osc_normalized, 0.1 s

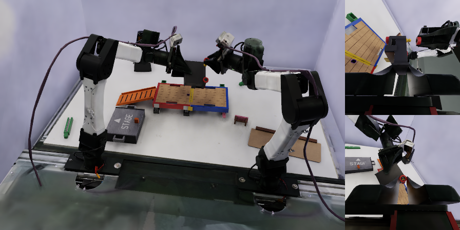R 345 -65 275, 48 88 0, 81 -44 39, 21. L 342 7 215, 2 -98 -18, -50 -17 85, 29. Camera -714 -79 863, 77 11 -63, 14 -99 0

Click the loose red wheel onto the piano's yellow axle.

[0.000, 0.000, 0.000, -0.003, 0.004, 0.000, 0.87, 0.000, 0.000, 0.000, 0.000, 0.000, 0.000, 0.68]
